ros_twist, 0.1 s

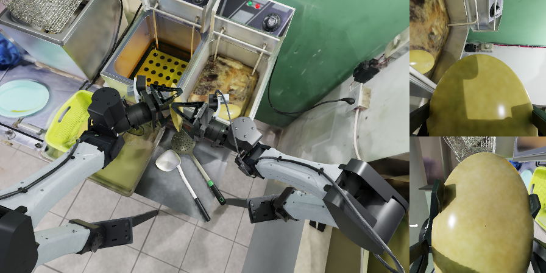R 292 0 409, 55 84 0, 1 -1 -100, 98. L 338 3 400, 36 -92 -18, 11 -15 98, 80. Camera 69 -8 926, 28 -10 -96, -14 -99 6

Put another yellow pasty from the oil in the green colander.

right_twist: {linear: {x: -0.050, y: -0.103, z: -0.067}, angular: {x: -0.42, y: -0.08, z: 0.00}}
right_gripper: {position: 0.098}
left_twist: {linear: {x: -0.024, y: 0.015, z: 0.002}, angular: {x: 0.02, y: 0.00, z: -0.10}}
left_gripper: {position: 0.070}
